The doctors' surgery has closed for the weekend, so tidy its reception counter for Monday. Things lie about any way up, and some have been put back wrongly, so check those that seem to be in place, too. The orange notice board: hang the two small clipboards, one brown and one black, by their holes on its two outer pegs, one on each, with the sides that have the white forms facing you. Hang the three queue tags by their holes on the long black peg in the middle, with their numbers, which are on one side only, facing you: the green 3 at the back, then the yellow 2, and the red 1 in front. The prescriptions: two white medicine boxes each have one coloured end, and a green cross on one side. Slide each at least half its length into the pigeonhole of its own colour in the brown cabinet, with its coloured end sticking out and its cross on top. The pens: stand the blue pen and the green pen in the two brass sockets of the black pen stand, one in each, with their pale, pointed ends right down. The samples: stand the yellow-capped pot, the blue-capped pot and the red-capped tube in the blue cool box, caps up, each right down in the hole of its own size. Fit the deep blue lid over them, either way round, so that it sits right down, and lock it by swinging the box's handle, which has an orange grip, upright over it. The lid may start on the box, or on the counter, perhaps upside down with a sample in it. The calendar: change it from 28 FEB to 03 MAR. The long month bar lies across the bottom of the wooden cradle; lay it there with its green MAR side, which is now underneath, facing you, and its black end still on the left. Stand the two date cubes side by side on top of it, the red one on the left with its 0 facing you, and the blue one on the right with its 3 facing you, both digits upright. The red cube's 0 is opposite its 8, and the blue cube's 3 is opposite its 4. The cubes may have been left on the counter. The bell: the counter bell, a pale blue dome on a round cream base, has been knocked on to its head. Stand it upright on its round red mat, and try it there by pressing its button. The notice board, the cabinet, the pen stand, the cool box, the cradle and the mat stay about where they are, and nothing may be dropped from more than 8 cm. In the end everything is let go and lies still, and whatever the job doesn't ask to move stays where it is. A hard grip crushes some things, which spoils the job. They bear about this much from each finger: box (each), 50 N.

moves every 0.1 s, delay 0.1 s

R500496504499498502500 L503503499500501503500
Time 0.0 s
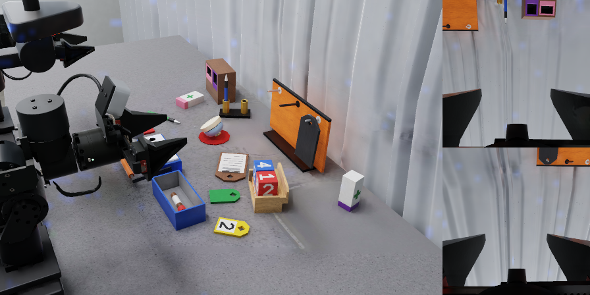C532 R480583400589499545455501589083 L419586510589507544456501590084

R499491509499496503500 L506507498499503506500
R501483520497493506500 L511512496499506510500
R502479528496490508500 L516515493500509512500
R503483519498494505500 L512508495501506508500
R505486520498494505500 L511508495501506507488
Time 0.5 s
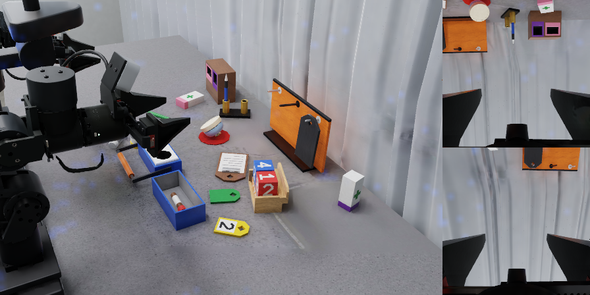C532 R480577408584508553447500585083 L423593509590522538462497592084

R508487527496492507500 L514512494500507509488
R507486527496493506500 L514514494499507509493
R507490529496493505500 L514515493500508509491
R509493533496492506500 L516519493499510511492
R508495527497494505500 L513516493499509509495
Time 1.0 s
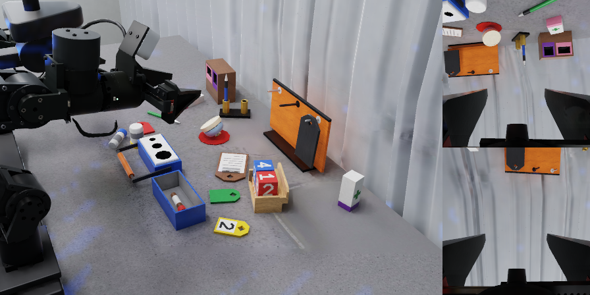C532 R483572420577519561438499578083 L428602507588539528472494596067

R505495519498496503500 L513518492499509508489
R504497514499497502500 L514525492499510510490
R503499510 L512521493499508508494
R502500506 L511521492499508507500
R501497503 L510525490498509508500
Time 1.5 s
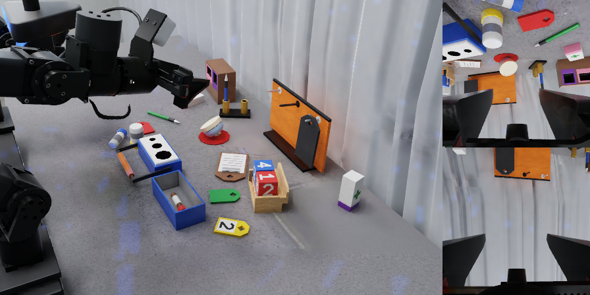C532 R486572427572525564434499575083 L433614504582555516485494599055

R501497502 L509526490497509508500
R501497502 L507522491498508506500
R501498502 L506518492499507504500
R501499502 L504516493499506504500
L503512494499505503500
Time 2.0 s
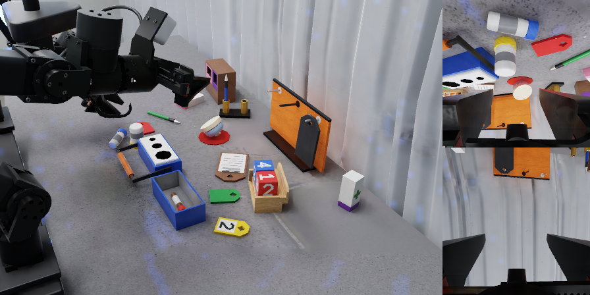C532 R486571427572525565433499575083 L435627500575566505496497600055

L503509494499505502500
L503508495499504502500
L503505496499503501500
L502504496
L501506496499503501500
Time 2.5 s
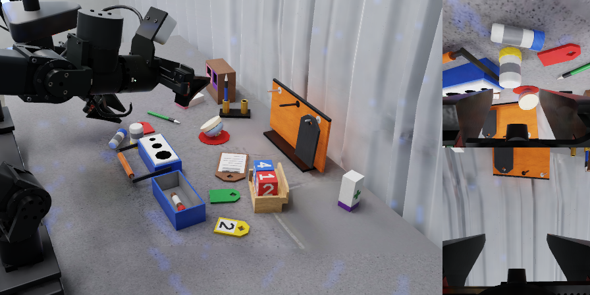C532 R486571427572525565433499574083 L435631499572569501500498600055

L500507496499503502500
L500508495499503502500
L500506496
L501502497
L502500498
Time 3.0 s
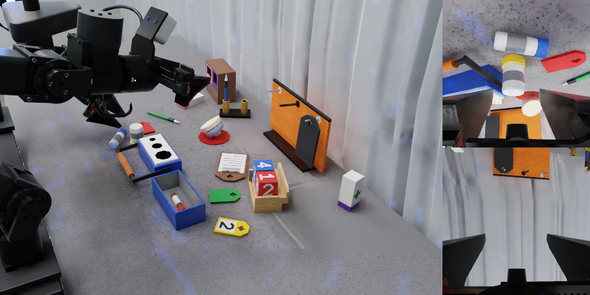C532 R486571427572525565433499574083 L435634498570571499502499600055

L501500498
L501500498
L501500498
L501500498
hold
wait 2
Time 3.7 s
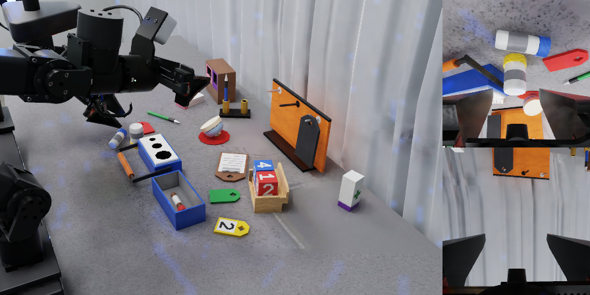C532 R486571427572525565433499574083 L436633497570571498503500600055

hold
R497507504498498501500 L506507499
R495513509497497502500 L512513499
R492524515496495504492 L516514500
R490531518495494505492 L516512502
R491530517495494504495 L513510502500499499500
R491528517496494504487 L509508502
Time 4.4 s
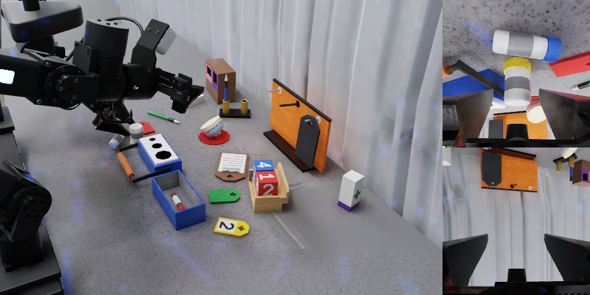C532 R483580434565532569428499569076 L441639497570571497505500600055

R491530518496494504488 L507506501
R490531518496493504493 L505505500
R489531519495493504489 L503504501
R489530520495493504489 L501503501
R489530519496493504494 L501503501
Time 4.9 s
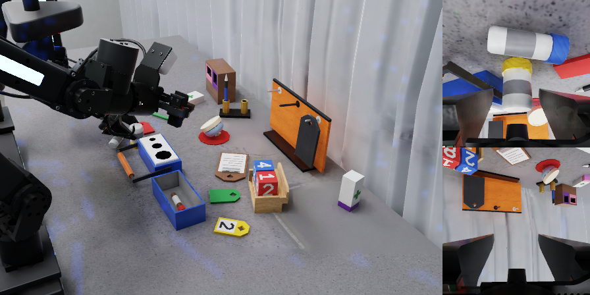C532 R478594443555542572421498561057 L444642496571571496506500600055

R489530519496493504500 L500502502500498501467
R488531520496492504500 L500502502500498501467
R489526517497493504500 L499502502500498501479
R492519514498494503500 L498502501499499501488
R493515512498496502500 L498502501499499501488
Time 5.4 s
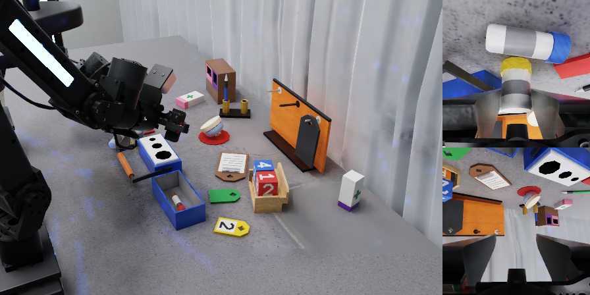C532 R473608451543551574415496553054 L445642496571570497505499600034

R495509507498497501500 L498502500499499501488
R498504502 L498502500
L498498500
R500502499 L498494500
R500502499 L501483500
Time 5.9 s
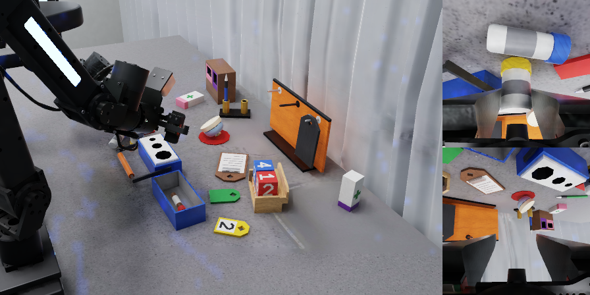C532 R472611454541552575414495550054 L445642496570571496505500600034

R499502499 L505473501500500498490
R499502499 L514468501499500496490
R499501499 L520469500498501495490
L521472499497502495490
L522472498496502495490
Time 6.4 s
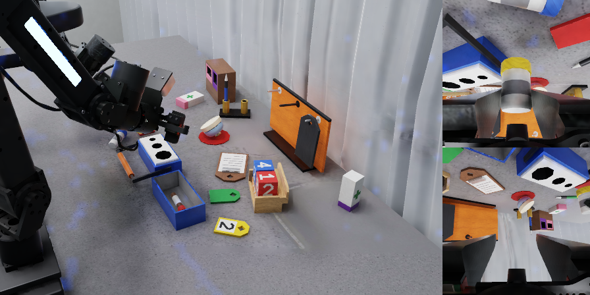C532 R472611454540553575413496550054 L450629497573568496505501600034

L523470498496502494490
L526467498496502493490
L518477497498502495490
L517476497498502495490
L519471497497502494490
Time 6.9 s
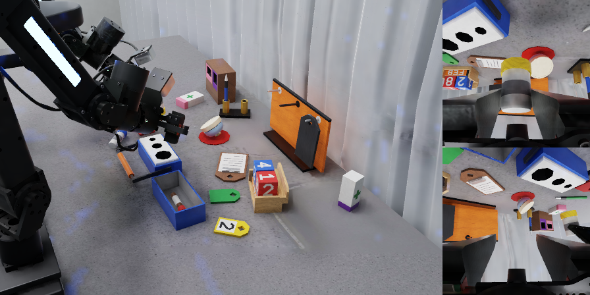C532 R472611454540553575413496550054 L459618497578562491507506600034

L524462497496503492490
L516472497497502494490
L514473495497502496490
L516469494496503496490
L520461493495504494490
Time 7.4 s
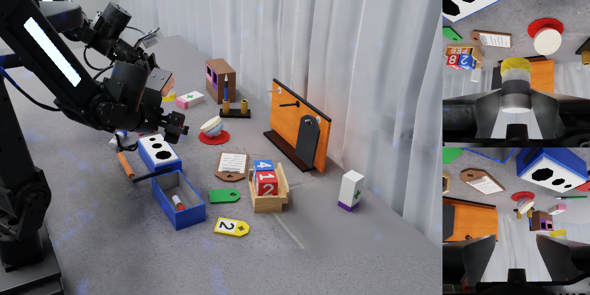C532 R472611454540553575413496550054 L467606496582556486510510599034

L514472495497503495490
L514475491494504498490
L517472487490505501490
L517471487490505501490
L515479484488506505490
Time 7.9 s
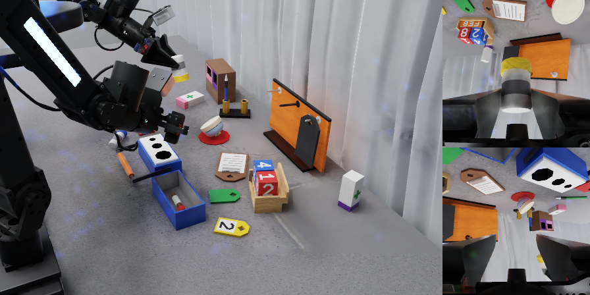C532 R472611454540553575413496550054 L475592493583550476516520597034

L515485481485507509490
L514485477482507511490
L512486476482507512490
L509486477482507512490
L508486477482507513490
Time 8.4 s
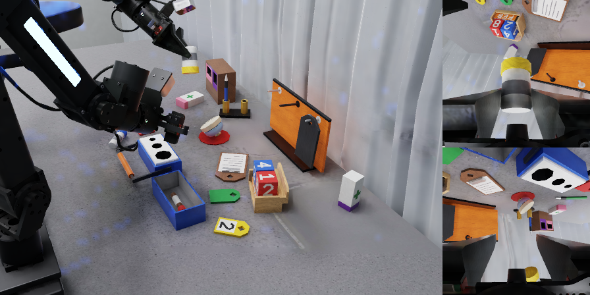C532 R472611454540553575413496550054 L483585484572554456519545587034

L506487478482506514490
L503490478482505514490
L501500480484504515490
L501508482485504516490
L499521485487503518490
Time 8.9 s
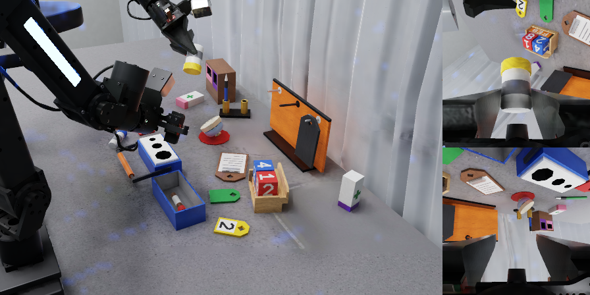C532 R472611454540553575413496550054 L485583475556554438511570571034

L497529487487503519490
L495534488489502519490
L494534488489502518490
L496520491493502511490
L495520491493501511490
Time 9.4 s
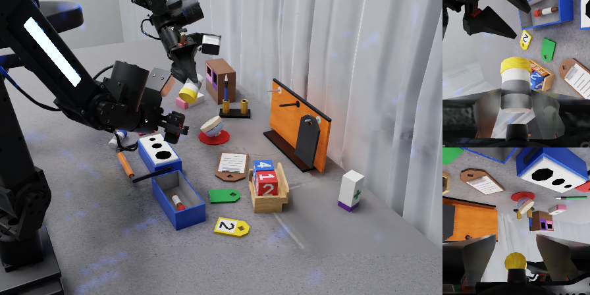C532 R472611454540553575413496550054 L484599471538557427489581558034

L495520491492501512490
L495521492492501512490
L495518493494501510490
L496512493494501508490
L496511493495501507490
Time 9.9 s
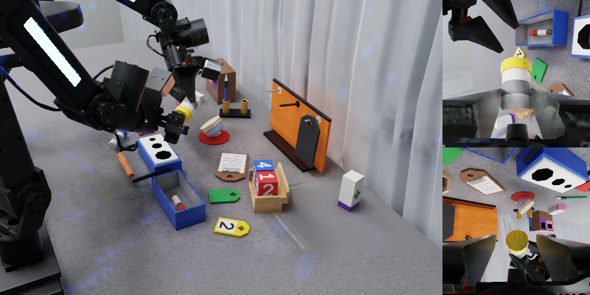C532 R472611454540553575413496550054 L481609468528556422474583550034

L496509494495501506490
L497506495496500505490
L498503496496500503490
L498503496497501503490
L498505495497501504490
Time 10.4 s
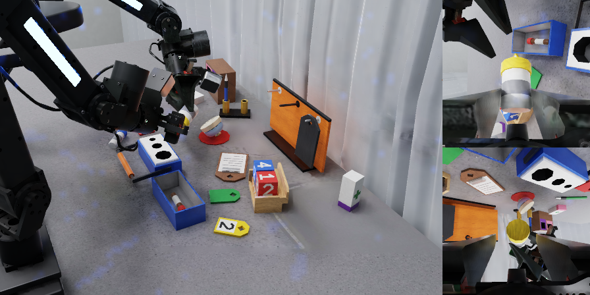C532 R472611454540553575413496550054 L480613467523555420467582547034

L497506495497501504490
L497505495496501503490
L498501497497500502490
L500499498
L500497498
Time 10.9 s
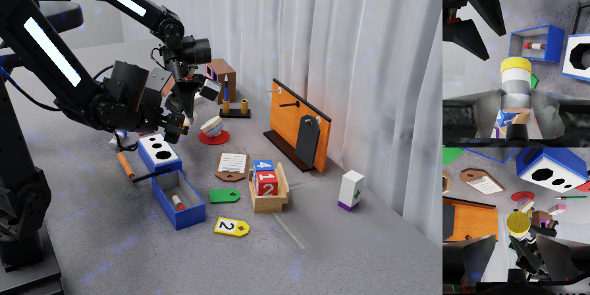C532 R472611454540553575413496550054 L479616466520554418463581545034

L500497498
L500497498
L500497498
L500498498
hold
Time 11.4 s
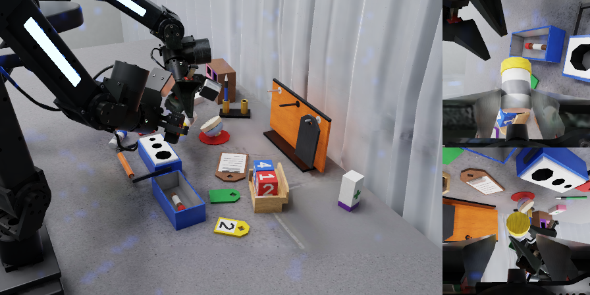C532 R472611454540553575413496550054 L479616466520554418462582544034

hold
hold
hold
R501501503
R501502506500501501500
R506506513
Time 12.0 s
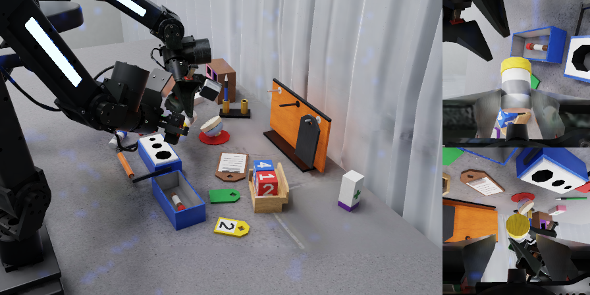C532 R472612454540554574413496549054 L479616465520553418463582544034

R510509519
R510508516
R508504513
R506501509
R505500506
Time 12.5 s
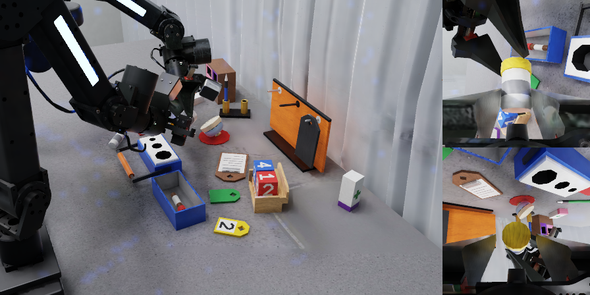C532 R474616460539554574413495549054 L479616465520553418463582544034

R503499504501501499473
R502498502501501499473
R502498502501501499485
R502498501501501499490
R502498501501501500490
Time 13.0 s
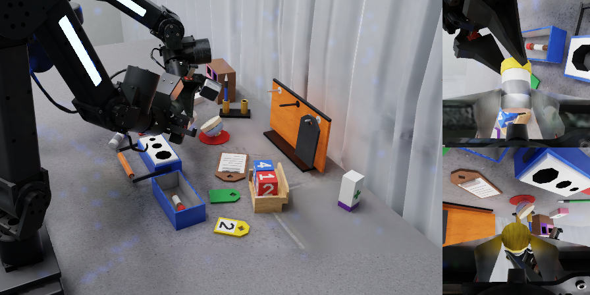C532 R475617461539554574413495549038 L479616465520553418463582544034

R502498501501500500490
R502498501 L500500500500500500516
R501498501 L500500500500500500516
L500500500500500500512
hold
hold
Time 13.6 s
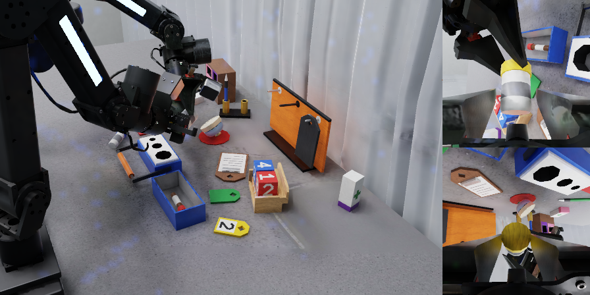C532 R475616461540553575413495550038 L479616465520552417463582543048

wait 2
L499499504
L498497507
R499500501499501501490 L497493514
R499500501499501502490 L496489520
R498501501497503508490 L496484527502499501500
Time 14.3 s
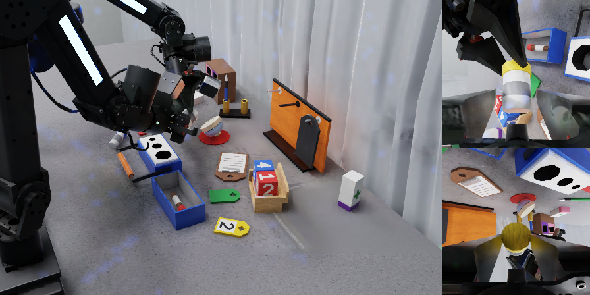C532 R475616462540554575413495550038 L479613467520553417464582544048

R497501501495504513490 L496481529503499501500
R496501501494506516490 L500483532506496503505
R495502500493506517490 L504486534509493504505
R494504499494505514490 L504493526508494504500
R494503499495505514490 L506503527509492504509
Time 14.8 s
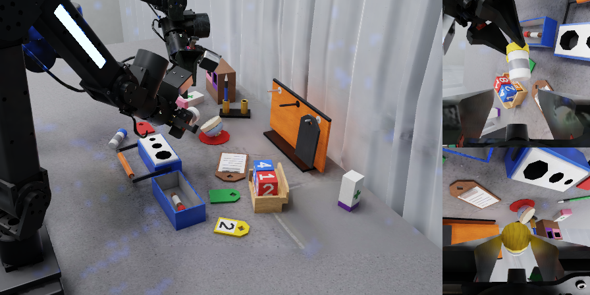C532 R475615463534565568420483557038 L480605482525559423460578548053

R494502499494505515490 L508511531511490505509
R494501500495504513490 L509512529510491504505
R494503499494504513490 L510519530509491503516
R494503498494505514490 L510526529509490503515
R495501499494505514490 L511529530510490503509
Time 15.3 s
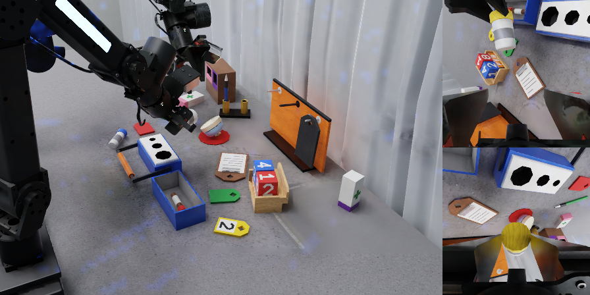C532 R473615463525575561429472564038 L484609494530570436450569552071

R495502498494505514490 L510531527509491503500
R494503498494505515490 L509534525508491502500
R494502498494505515490 L508535524507491502500
R493501498493505515490 L507537522506492501500
R493501498493506516490 L506539520506492501500
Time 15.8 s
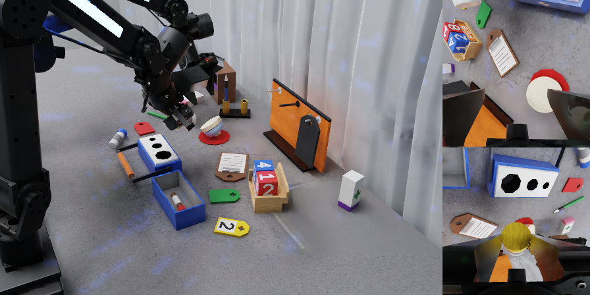C532 R472614464513583554441462571038 L488623504535578449442561554076

R493502498494505514490 L505533516505494501500
R493502498493505516490 L504524512504495501500
R493501498492506518490 L503517509503496501500
R492500498492507520490 L501511506502498501500
R490500497491507521490 L500508504
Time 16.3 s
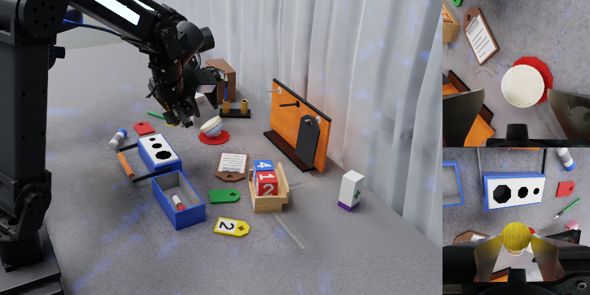C532 R471613465497588547457457579038 L489634509538581455438558553076

R490500497491507522490 L499504503
R490500497491508522490 L500503503
R489501496490508521490 L500503503
R489501497490508521490 L499503503
R489502497489508521490 L499503502
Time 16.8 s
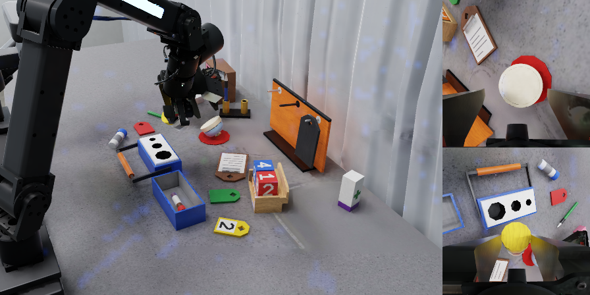C532 R469612466475589539481456588038 L489635510538581456438557553076

R489504497489509521490 L499502502
R489506496488510520490 L499502501
R489507496487510520490
R490508497486510519490
R490509497486510519490
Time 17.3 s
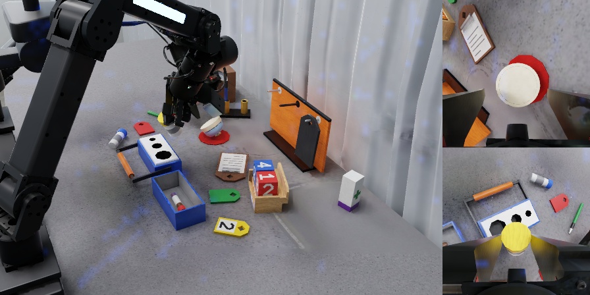C532 R467614467456584532505467594038 L489635510537582456437557553076

R489508496486510519490
R489508496486511519490
R490507496486511519490
R490507496486510518490
R491504496488508515490
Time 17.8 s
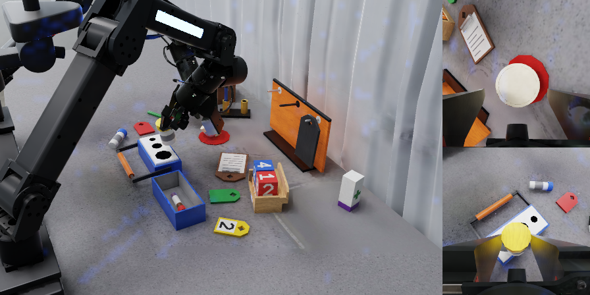C532 R465619468441576527526486596038 L489635510537582456437557553076

R491502496491506512490
R493503495494503508490
R494505494495501506490
R495505494496501504490
R496505494496501504490
